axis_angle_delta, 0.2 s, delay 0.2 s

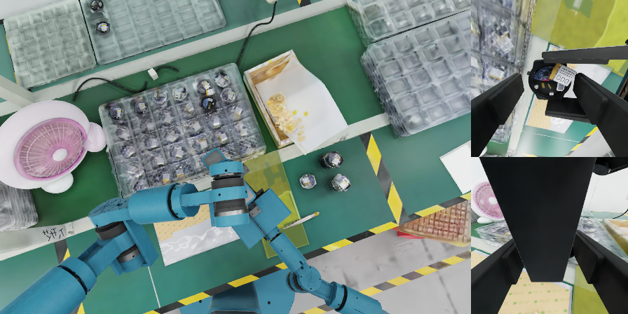R 391 11 110, 76 64 -14, 64 -77 0, 46. L 396 21 109, 0 0 -100, -77 -64 0, 59. Camera 338 5 873, 17 0 -99, 2 -100 0

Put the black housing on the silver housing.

right position: 0.0 0.0 0.0; rotation: -0.18 -0.48 -0.86 0.1; gripper: 3.8
left position: 0.0 0.5 3.8; rotation: -0.31 0.81 -0.50 0.4; gripper: 6.0
